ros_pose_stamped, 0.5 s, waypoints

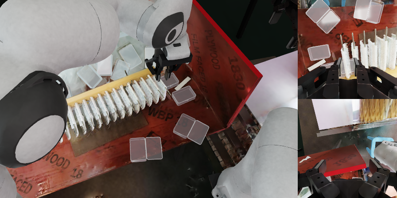R 287 -415 430, -1 1 -100, -100 0 1, 85. L 374 -127 212, -8 9 -99, -6 99 9, 23. Camera -111 29 900, 50 -11 -86, -22 -98 0
right_pose: {position: {x: 0.2866, y: -0.4154, z: 0.4305}, orientation: {x: 0.709, y: -0.706, z: -0.006, w: 0.002}}
right_gripper: {position: 0.0849}
left_pose: {position: {x: 0.3744, y: -0.1273, z: 0.2125}, orientation: {x: 0.030, y: -0.998, z: -0.044, w: 0.038}}
left_gripper: {position: 0.0233}

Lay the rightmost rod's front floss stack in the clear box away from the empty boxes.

right_pose: {position: {x: 0.2866, y: -0.4154, z: 0.4304}, orientation: {x: 0.709, y: -0.705, z: -0.006, w: 0.002}}
left_pose: {position: {x: 0.3887, y: -0.1293, z: 0.2045}, orientation: {x: 0.107, y: -0.987, z: -0.076, w: 0.091}}
left_gripper: {position: 0.0231}
